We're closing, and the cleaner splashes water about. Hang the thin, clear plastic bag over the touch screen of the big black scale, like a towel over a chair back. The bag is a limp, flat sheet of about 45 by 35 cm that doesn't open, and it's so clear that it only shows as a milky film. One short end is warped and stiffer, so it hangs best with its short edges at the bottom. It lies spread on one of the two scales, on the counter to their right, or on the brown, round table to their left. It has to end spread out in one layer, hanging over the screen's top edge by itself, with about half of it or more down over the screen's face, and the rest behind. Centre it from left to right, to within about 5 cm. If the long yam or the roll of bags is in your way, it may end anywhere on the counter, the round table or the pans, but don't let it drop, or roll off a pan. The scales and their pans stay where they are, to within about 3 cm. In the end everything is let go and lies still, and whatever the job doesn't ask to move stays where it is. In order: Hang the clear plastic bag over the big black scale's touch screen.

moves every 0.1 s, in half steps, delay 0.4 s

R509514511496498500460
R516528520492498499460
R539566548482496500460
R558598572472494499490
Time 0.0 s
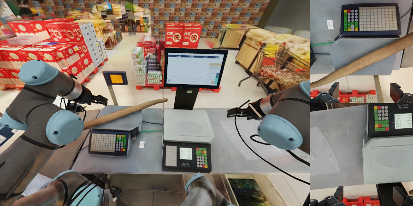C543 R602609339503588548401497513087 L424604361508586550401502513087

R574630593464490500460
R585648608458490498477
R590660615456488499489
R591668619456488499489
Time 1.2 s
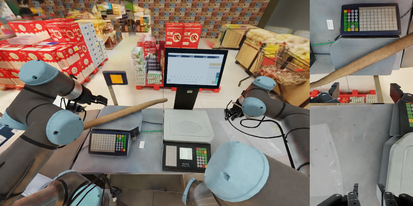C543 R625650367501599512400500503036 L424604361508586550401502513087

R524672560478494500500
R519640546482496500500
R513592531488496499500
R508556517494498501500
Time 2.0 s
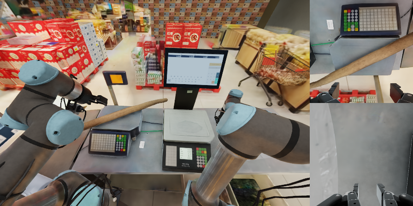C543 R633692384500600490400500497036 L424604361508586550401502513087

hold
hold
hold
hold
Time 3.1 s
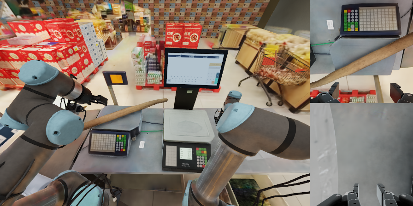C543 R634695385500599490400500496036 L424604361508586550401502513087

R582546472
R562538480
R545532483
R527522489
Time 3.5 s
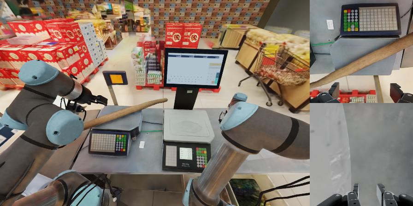C543 R644699381500599490400500494036 L424604361508586550401502513087

R515514492
R508508495
R504506496
hold
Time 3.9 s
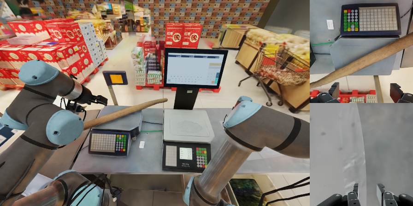C543 R653703379500599490400500493036 L424604361508586550401502513087

hold
hold
hold
hold
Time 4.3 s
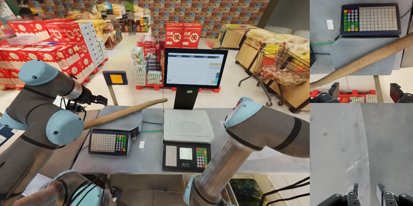C543 R654705378500599489400500493036 L424604361508586550401502513087

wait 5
R500510502500498500500
R500524504500496500500
R502530504
R502534502
R502526500
R500518500
R500512500
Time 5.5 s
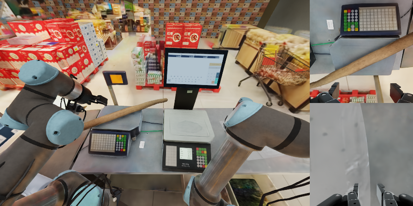C543 R654706378500599489400500493036 L424604361508586550401502513087

R500508500
R500506500
R500504500
hold
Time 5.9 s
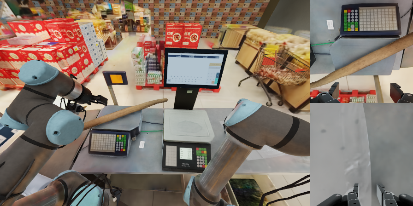C543 R654709378500599489400500492036 L424604361508586550401502513087

hold
R500500498500500500464
R500500498500500500464
R500500500500500500464
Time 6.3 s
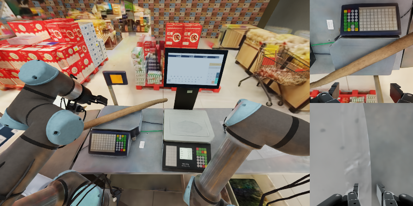C543 R654709379500599489400500491036 L424604361508586550401502513087

hold
R500498500500500500476
R500498500500500500492
R500498500500500500492
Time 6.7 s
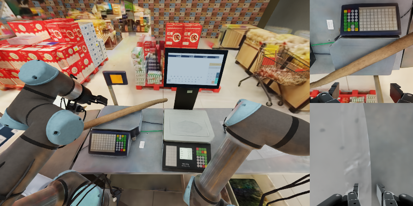C543 R654710378500599489400499491030 L424604361508586550401502513087

R500498500500500500492
hold
hold
hold
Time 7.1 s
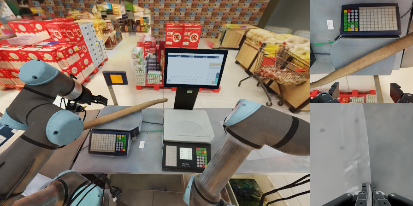C543 R654710378500599489400500491008 L424604361508586550401502513087

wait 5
R506486501
R512472501
R526436501
R538402502
R548370501
R554348500
R556330496
R556320494502502500492
R551310489
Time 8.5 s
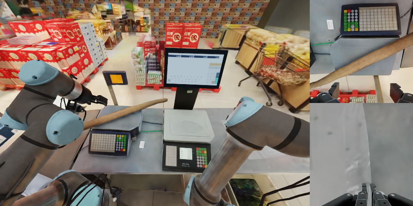C543 R657703379500599489400499491008 L424604361508586550401502513087

R549304485504502502492
R546296481504504504492
R542290478504504504492
R540284474504504504492
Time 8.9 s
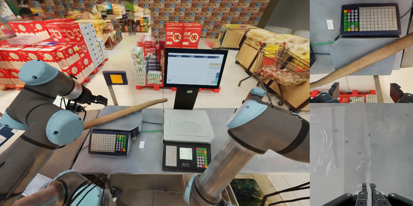C543 R663683379501599489400500491008 L424604361508586550401502513087

R537280470504504504492
R535276468504504504492
R535276466505506506492
R528278463507510507492
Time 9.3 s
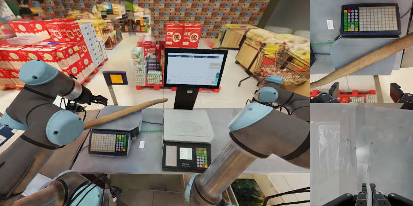C543 R669659377500600491400499493008 L424604361508586550401502513087

R522280460509512509492
R507292453511520513492
R494298446514528515492
R476306438516538520492
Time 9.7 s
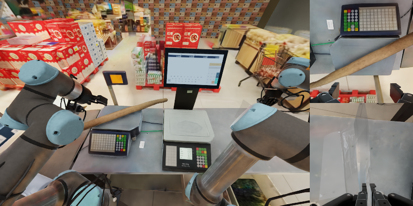C543 R674632374498600493400498495008 L424604361508586550401502513087

R461314432519548524492
R440322422521558530492
R425330415526568534492
R408338407528578539492
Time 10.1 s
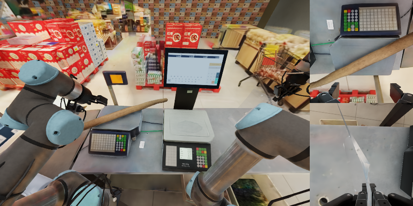C543 R676606368493600498400493502008 L424604361508586550401502513087

R393340400533586543492
R385344397533592545492
R379346396535594547492
R376354406533594547492
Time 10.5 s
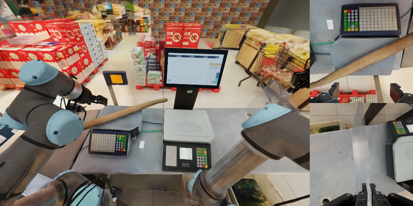C543 R669584359482598510405481523008 L424604361508586550401502513087

R373362419533590545492
R369376443530584541492
R366388464528580537492
R361406494525572532492
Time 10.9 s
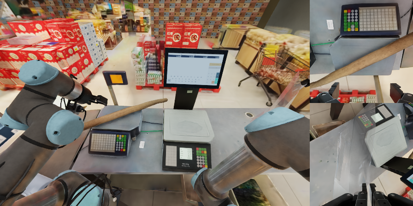C543 R656564347473591531424460551008 L424604361508586550401502513087

R357422519523566528492
R352442551518556522492
R349456576516550518492
R344472605512542515492
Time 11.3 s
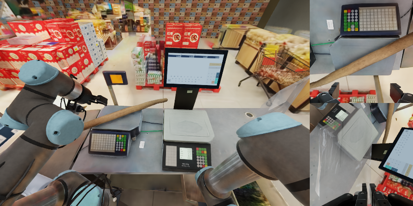C543 R640548339473581553455441567008 L424604361508586550401502513087

R340484625509536511492
R335492640507532509492
R332498650507530507492
R339496657509528507492
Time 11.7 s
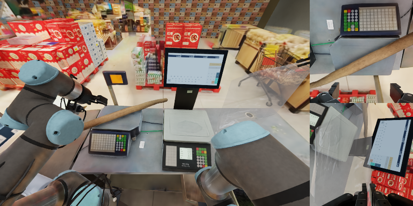C543 R623540344481574565478433571008 L424604361508586550401502513087

R346494663511526507492
R362488667515524507492
R379484671519522506492
R400476677523518506492
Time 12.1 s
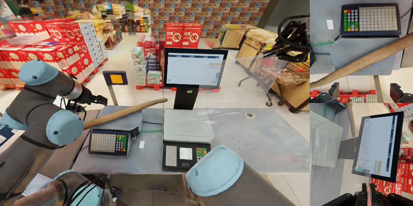C543 R606539357487572568489431571008 L424604361508586550401502513087

R416472682527516505492
R439462685531512505492
R457456689537510504492
R478454693539506504492
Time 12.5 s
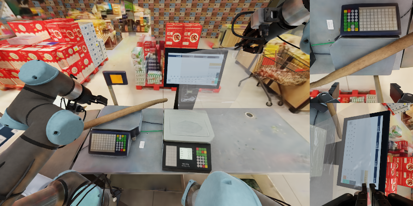C543 R587538379494568573499427568008 L424604361508586550401502513087

R494454694541504504492
R504460695540502502492
R510468694538502502492
R514480692536502500492
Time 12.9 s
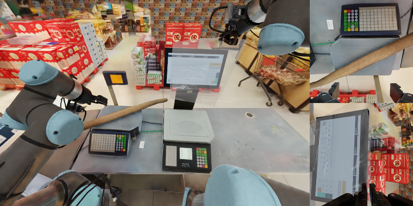C543 R579533401497558581504419558008 L424604361508586550401502513087

R515490687534502500492
R514506679528502499492
R514518672522502500492
R512536660514502501492
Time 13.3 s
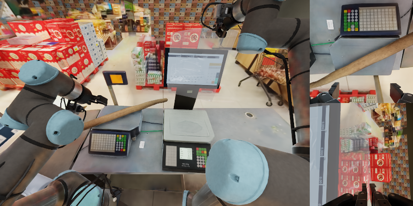C543 R579527425498543590505410544008 L424604361508586550401502513087

R513550649508502499492
R512562637
R511572628500502500492
R509580610494500501492
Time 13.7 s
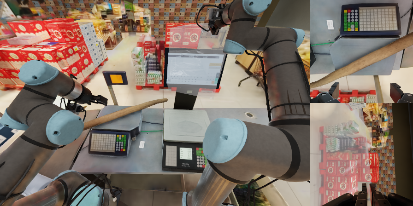C543 R581527446499532595505405532008 L424604361508586550401502513087

R508588596488500501492
R506580574486500501492
R504568556488500501492
R504548536490500501492
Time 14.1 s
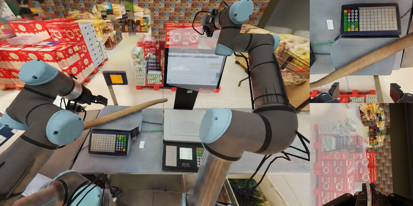C543 R582533463499529596505405529008 L424604361508586550401502513087

R502532522494500501492
R501520514
R501514508
R501510506
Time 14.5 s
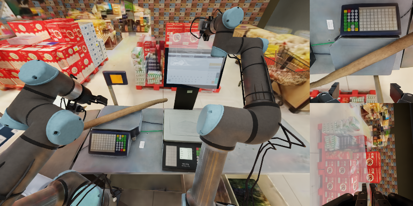C543 R583542472499534594506406534008 L424604361508586550401502513087

R500510504
R500508504
R500506502
R500504502
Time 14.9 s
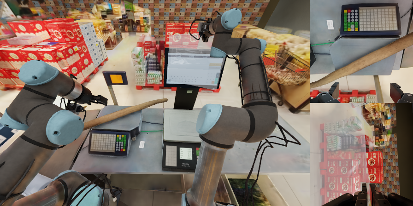C543 R583544474499535594506407535008 L424604361508586550401502513087

hold
hold
hold
hold
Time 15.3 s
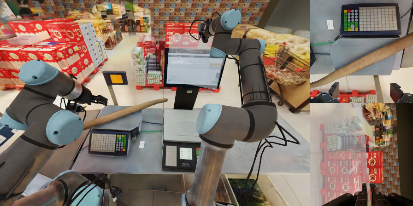C543 R583545474499535593506407535008 L424604361508586550401502513087

hold
hold
hold
hold
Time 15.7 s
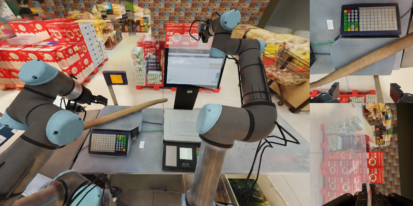C543 R583545474499536593506407536008 L424604361508586550401502513087

R500498500500500500540
R500498500500500500540
R500498500500500500540
R500500500500500500540
R500502500500500500537
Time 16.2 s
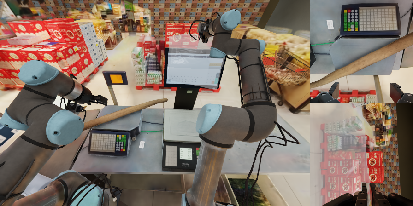C543 R583545474499536593506407536008 L424604361508586550401502513087

R500502500500500500521
R500502500500500500507
R500502500500500500508
hold
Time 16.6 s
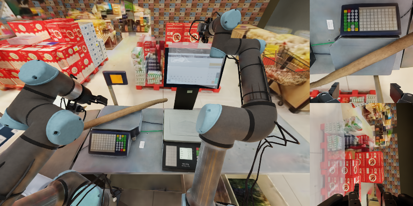C543 R583545474499536593506407536041 L424604361508586550401502513087

hold
hold
hold
R500496498
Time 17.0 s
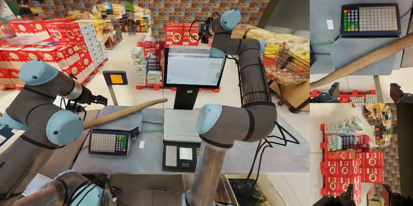C543 R583545475499536593506407536055 L424604361508586550401502513087

R500496498
hold
hold
R501490490
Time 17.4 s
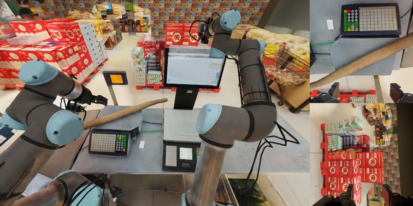C543 R583545475499536593506407536055 L424604361508586550401502513087

R502480480
R507460453
R513442428
R519436395
R525432371
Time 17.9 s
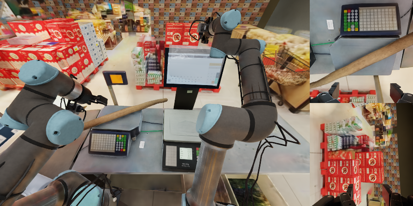C543 R583545474499535593506407535055 L424604361508586550401502513087

R531442348
R535450332
R539462315
R544474302
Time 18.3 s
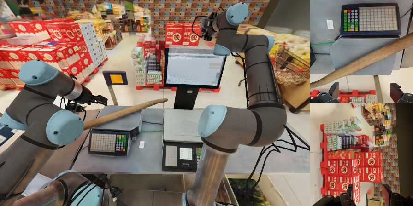C543 R585538466499535594506407535055 L424604361508586550401502513087

R547482292
R548490286
R546494286
R547496290
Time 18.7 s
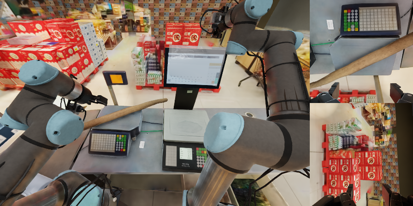C543 R589531446499536593506407535055 L424604361508586550401502513087

R536498325
R530500360
R519502410
R511502447
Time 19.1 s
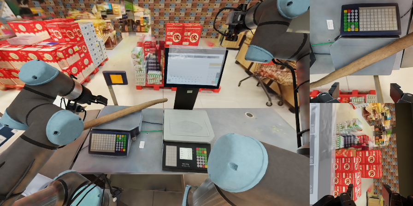C543 R595529421499535594506407535055 L424604361508586550401502513087

R507504473
R503504488
R504504496
hold
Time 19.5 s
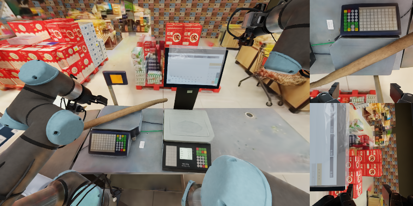C543 R599528403499535594506407535055 L424604361508586550401502513087

hold
hold
hold
hold
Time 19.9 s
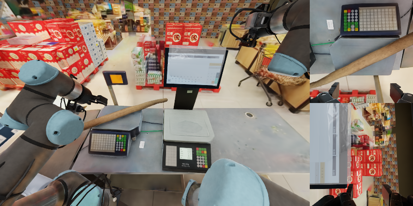C543 R599528400499535594506407535055 L424604361508586550401502513087

hold
hold
hold
hold
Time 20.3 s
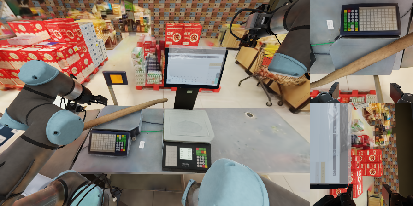C543 R599528400499535593506407535055 L424604361508586550401502513087

hold
hold
hold
hold
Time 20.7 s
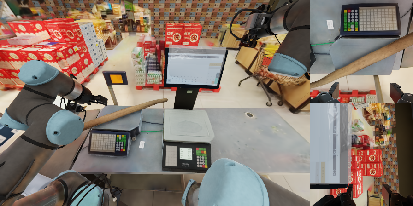C543 R599529400499536593506407536055 L424604361508586550401502513087

hold
hold
hold
hold
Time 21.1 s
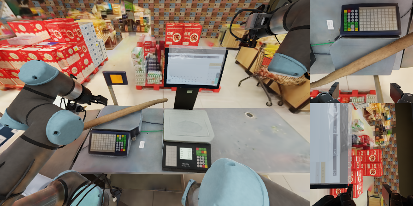C543 R599529400499536593506407536055 L424604361508586550401502513087

done
